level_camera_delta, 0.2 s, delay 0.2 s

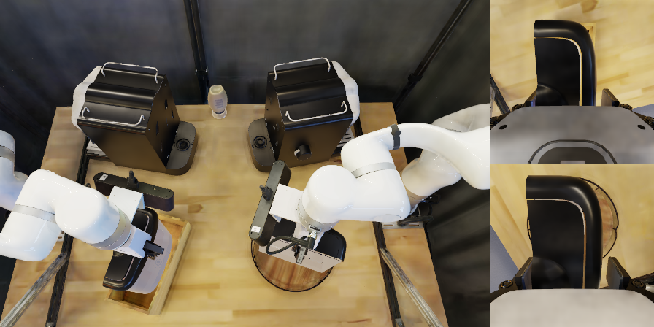R 133 766 181, 0 100 0, 33 0 94, 83. L -256 790 151, 0 100 0, 96 0 -26, 83. Camera 1004, 0 90 43, 100 0 0

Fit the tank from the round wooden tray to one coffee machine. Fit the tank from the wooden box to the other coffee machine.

R501506500500500500492 L499505500500500500491
